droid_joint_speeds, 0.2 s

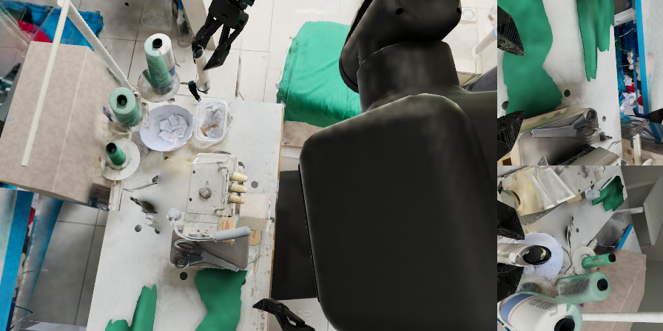R joints 82 -66 -41 -97 -50 -22 41, 284 -444 291, 57 59 -58, 71 -70 0, 29. L joints 68 49 -4 -144 31 16 28, 195 202 212, 68 -19 -71, -26 -97 0, 70. Camera 188 -2 1012, -1 -22 -98, -100 6 0

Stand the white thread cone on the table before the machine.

[0.33, 0.42, -0.57, -0.45, 0.05, 0.27, 0.17, 1.00, 0.00, 0.00, 0.00, 0.00, 0.00, 0.00, 0.00, 0.26]
